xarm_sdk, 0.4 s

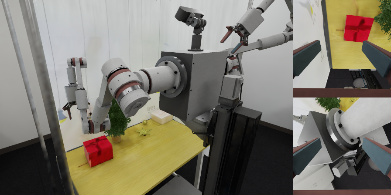R -47 -200 732, 38 47 -80, -39 -70 -60, 78. L 473 404 346, 0 0 -100, -1 -100 0, 78. Camera -420 636 771, 72 -61 -34, -65 -76 0
right.set_servo_cartesian([-47.1, -200.5, 732.4, -143.3, -4.8, -32.7])
right.set_gripper_position(850)
left.set_servo_cartesian([473.2, 404.2, 346.2, -179.9, 0.0, -0.7])
left.set_gripper_position(850)

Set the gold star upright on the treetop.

right.set_servo_cartesian([-77.0, -221.5, 703.8, -141.7, -12.9, -29.5])
left.set_servo_cartesian([472.3, 406.2, 347.2, -179.8, 0.0, -0.7])
